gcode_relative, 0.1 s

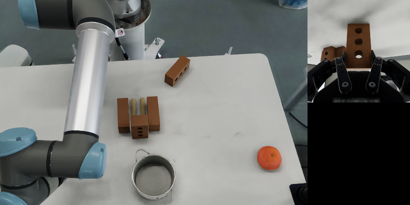R 644 176 80, -71 -1 -71, 0 -100 1, 53. Camera 842 485 973, -43 -17 -88, -40 92 2

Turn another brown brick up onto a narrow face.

G91 G1 X0.0 Y0.0 Z1.0 A0.1 B-0.3 C0.0 S68.4
